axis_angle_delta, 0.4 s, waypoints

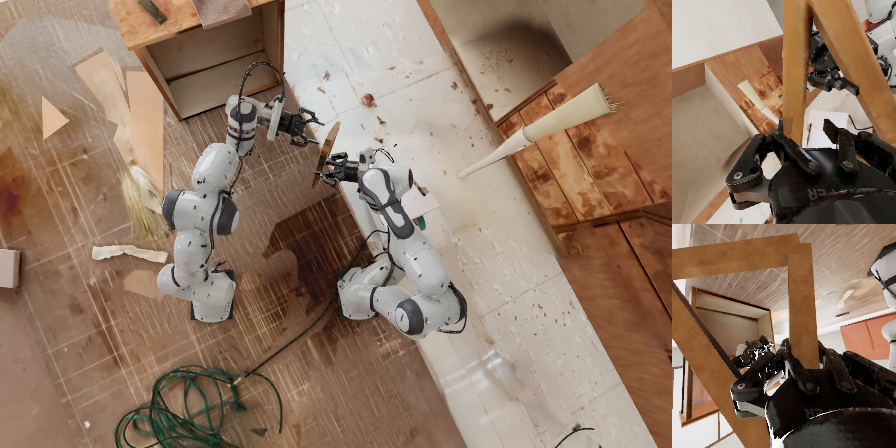R 416 -114 383, 23 83 -51, -93 33 12, 42. L 545 -118 382, -30 -95 0, -82 26 -51, 67. Camera -7 0 1842, 15 -12 -98, -1 -99 12

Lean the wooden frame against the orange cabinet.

right position: 0.2 -5.6 0.9; rotation: -0.50 -0.26 -0.83 4.6; gripper: 0.2
left position: 1.6 5.4 0.0; rotation: 0.12 -0.04 -0.99 0.4; gripper: 6.6
